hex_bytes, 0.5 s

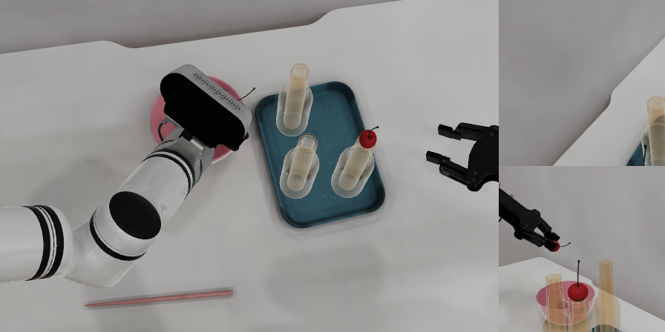R 259 839 306, -85 31 44, 46 0 89, 35. L -28 803 349, 27 68 68, 78 26 -57, 23. Camera 1033, 0 95 31, 100 0 0

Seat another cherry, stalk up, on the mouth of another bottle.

80080080080080080073798AA936B47B9B9B606B1D
